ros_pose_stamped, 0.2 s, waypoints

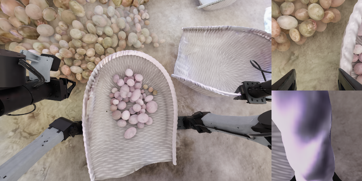R 125 -552 97, -5 -13 -99, -99 14 4, 19. L 183 255 227, 51 -8 -85, -17 -99 -1, 50. Camera 53 1 573, 25 -4 -97, -4 -100 3
right_pose: {position: {x: 0.1251, y: -0.5516, z: 0.0972}, orientation: {x: 0.654, y: -0.753, z: 0.030, w: 0.063}}
right_gripper: {position: 0.0192}
left_pose: {position: {x: 0.1834, y: 0.2552, z: 0.2272}, orientation: {x: 0.959, y: -0.081, z: 0.270, w: 0.019}}
left_gripper: {position: 0.0504}

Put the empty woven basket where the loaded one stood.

right_pose: {position: {x: 0.1290, y: -0.4997, z: 0.1040}, orientation: {x: 0.596, y: -0.800, z: 0.044, w: 0.063}}
right_gripper: {position: 0.0000}
left_pose: {position: {x: 0.1833, y: 0.2554, z: 0.2269}, orientation: {x: 0.959, y: -0.081, z: 0.269, w: 0.018}}
